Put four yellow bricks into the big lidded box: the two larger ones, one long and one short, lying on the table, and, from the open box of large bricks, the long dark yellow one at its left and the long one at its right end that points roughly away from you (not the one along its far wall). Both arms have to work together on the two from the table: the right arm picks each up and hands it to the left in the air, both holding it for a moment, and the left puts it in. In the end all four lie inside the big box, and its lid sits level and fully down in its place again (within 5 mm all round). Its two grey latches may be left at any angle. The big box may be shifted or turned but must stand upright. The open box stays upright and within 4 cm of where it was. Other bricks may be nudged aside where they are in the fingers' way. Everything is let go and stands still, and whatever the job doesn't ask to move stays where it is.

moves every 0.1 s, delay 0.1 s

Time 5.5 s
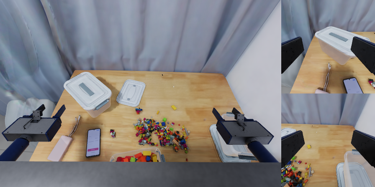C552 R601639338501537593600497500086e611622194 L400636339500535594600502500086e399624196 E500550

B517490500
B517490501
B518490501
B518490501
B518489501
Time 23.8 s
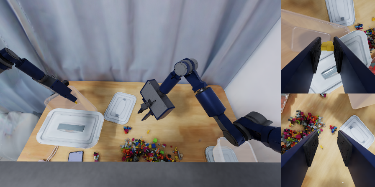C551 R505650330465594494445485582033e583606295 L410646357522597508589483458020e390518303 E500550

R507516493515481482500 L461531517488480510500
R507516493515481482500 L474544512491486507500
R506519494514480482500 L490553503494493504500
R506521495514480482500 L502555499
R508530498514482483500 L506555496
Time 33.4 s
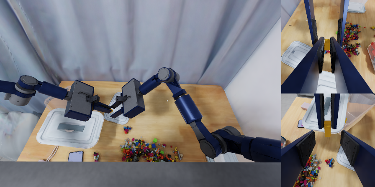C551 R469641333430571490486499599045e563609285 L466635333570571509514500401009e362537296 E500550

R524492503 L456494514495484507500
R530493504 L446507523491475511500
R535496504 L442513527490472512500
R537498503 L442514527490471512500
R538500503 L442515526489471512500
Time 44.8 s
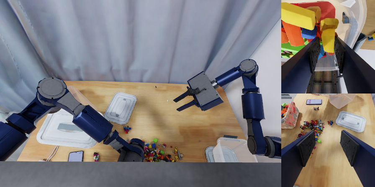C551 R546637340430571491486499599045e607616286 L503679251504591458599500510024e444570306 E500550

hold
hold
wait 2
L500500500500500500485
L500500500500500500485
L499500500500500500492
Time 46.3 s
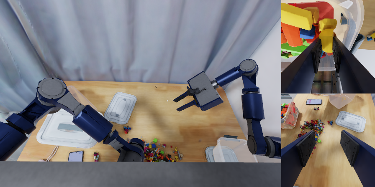C551 R546637340430571491486499599045e607616286 L504678251505591458599499510018e443569306 E500550

L499473513
L499469515
L497458522
L495448528501501500490
L483461539508512500490
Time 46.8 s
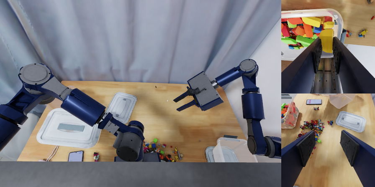C551 R546637340430571491486499599045e607616286 L502658261504591459600500509018e436559310 E500550

L472477548514523500490
L463491551517525501490
L459499551518524501490
L454498548516516501490
L452494545515508502490
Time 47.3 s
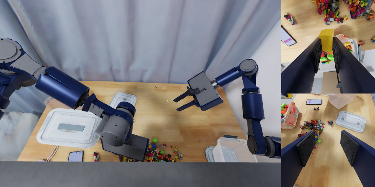C551 R546637340430571491486499599045e607616286 L482652286492599487595504470017e426545312 E500550

L450490541512499503490
L449487538509493504490
L449490538506489504490
L449493539505488504490
L449496541503489505490
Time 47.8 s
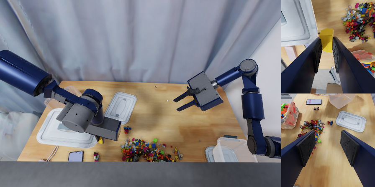C551 R546637340430571491486499599045e607616286 L458648305486599501597514480017e408537312 E500550

L450498542502491505490
L453499544501494504490
L454500545501497504490
L455502546501499504490
L455503546501500503490
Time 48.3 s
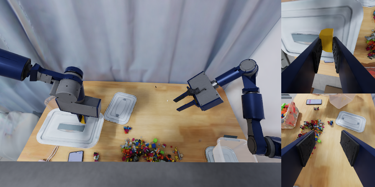C551 R546637340430571491486499599045e607616286 L431647331476597502597524490017e391537310 E500550

L456504547500502503490
L457504547500503503490
L457506547501504503490
L457508547501504503490
L463523536500503502490
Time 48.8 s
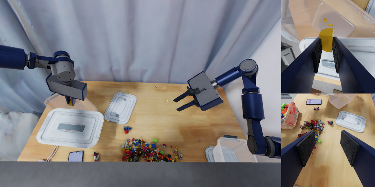C551 R546637340430571491486499599045e607616286 L408649357471595505594530484017e385543309 E500550

L468536526500502502490
L475547512
L481552505
L484554501
L484554502
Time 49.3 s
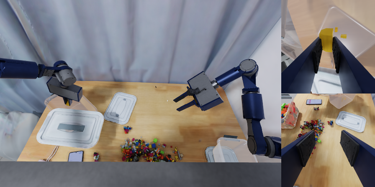C551 R546637340430571491486499599045e607616286 L395670364469595506594531483017e386557310 E500550

L485549501
L487545500
L489539500
L490535500
L495519500
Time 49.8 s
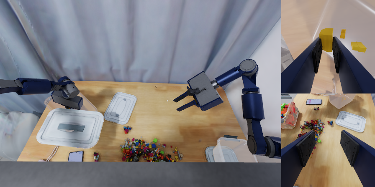C551 R546637340430571491486499599045e607616286 L388693366469595506593531483017e390574310 E500550

L500506498
hold
hold
hold
hold
L500500500500500499514
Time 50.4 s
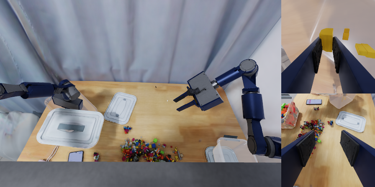C551 R546637340430571491486499599045e607616286 L387696365469595505593531483017e391578309 E500550

L500500500500500500511
hold
hold
hold
hold
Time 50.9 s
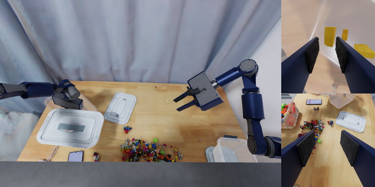C551 R546637340430571491486499599045e607616286 L387696365470595506594531483028e391576309 E500550

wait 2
L505483499
L511466498
L514451500
L516446499
L517443500
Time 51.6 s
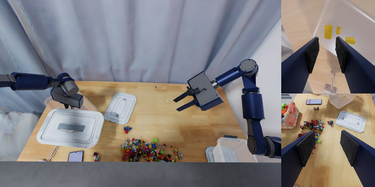C551 R546637340430571491486499599045e607616286 L393679364469595505593531482028e387563310 E500550

L517443499
L517443498
L518444497502499500500
L517462486512492503500
L510484486513491503500
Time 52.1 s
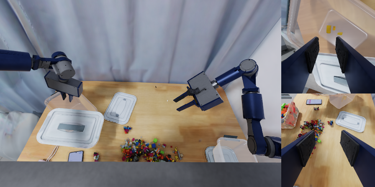C551 R546637340430571491486499599045e607616286 L402653362468594509594533487028e384547310 E500550

L509491481515490504500
L507493487513491503500
L515496473514494503500
L524497457521491504500
L532499449515498501500
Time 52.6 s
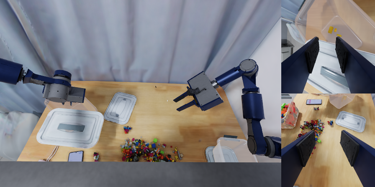C551 R546637340430571491486499599045e607616286 L410649346458585531591537520028e385541309 E500550

L535499449506505498500
L536500449499508496500
L537501449494510494500
L536501448489508492500
L535501447486506491500
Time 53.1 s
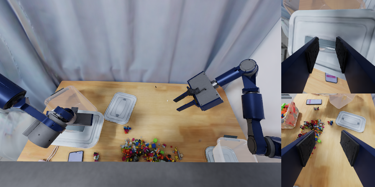C551 R546637340430571491486499599045e607616286 L426649322468589534595530509028e393543312 E500550

L534501446484502490500
L533501446483499489500
L531502444482493488500
L529502442481489488500
L527502441480484488500e484524498
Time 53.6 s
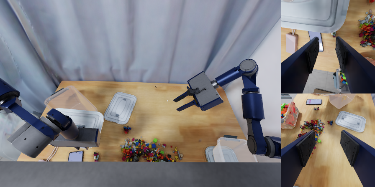C551 R546637340430571491486499599045e607616286 L444650292487599504599512505028e392545312 E500550

L525502440480481488500e478531496
L523507440480478489500
L521511441480477489500
L518529452486484492500
L515545463492491496500
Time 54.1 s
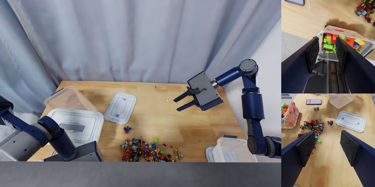C551 R546637340430571491486499599045e607616286 L456654262513594470592499539028e382562308 E500550

L511545473497497499500
L508541480
L504523490
L501506495
hold
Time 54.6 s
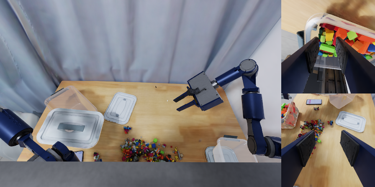C551 R546637340430571491486499599045e607616286 L460672252517593467590500544028e385583305 E500550

hold
L504509496499503500490
L507518493499506500490
L506520491500504500495
L505518491
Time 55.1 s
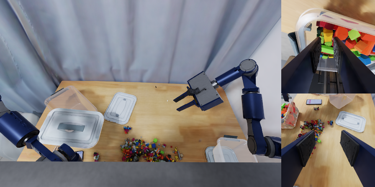C551 R546637340430571491486499599045e607616286 L462677250515593465592500539020e387585305 E500550

L502510495
L500503498
hold
hold
L500500500500500500511
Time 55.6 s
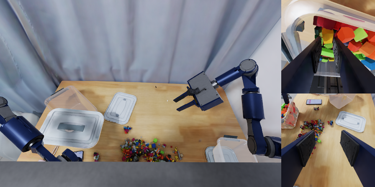C551 R546637340430571491486499599045e607616286 L463680248515593465592500539019e389588304 E500550

L500500500500500500511
hold
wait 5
L501502500
L501504499
L500504499
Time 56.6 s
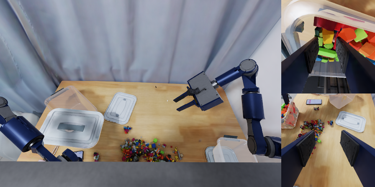C551 R546637340430571491486499599045e607616286 L463681248515593465592500539030e389589304 E500550

L500503498
L501504498
L501504499
L501504499
L500504498
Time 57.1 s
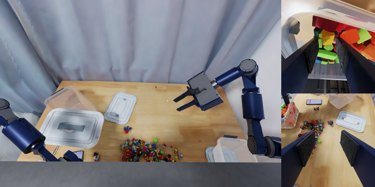C551 R546637340430571491486499599045e607616286 L464683248515593465592499539030e390590303 E500550

L500503498
L501503499
L500500500
L500500500
L500500500
L499499500
L499498500
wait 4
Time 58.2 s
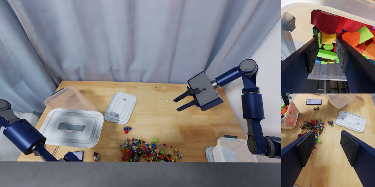C551 R546637340430571491486499599045e607616286 L464683247515592465592499539030e390591303 E500550

L500500501500500500495
L500500500500500500495
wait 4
L500502501
L499504501
L500503501
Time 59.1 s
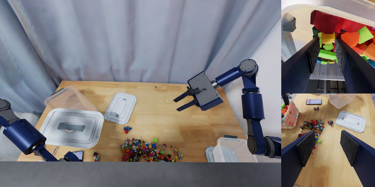C551 R546637340430571491486499599045e607616286 L464683247516592465592499539026e390591303 E500550

L500500500
L500500500
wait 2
L499500502
L499499503
L498499504
L498500504
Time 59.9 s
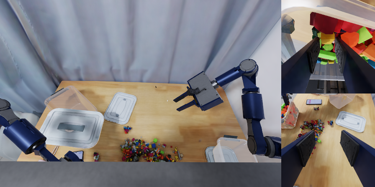C551 R546637340430571491486499599045e607616286 L464683247516592465592499539025e390590303 E500550

L498500504
L498500504
L499500502
hold
hold
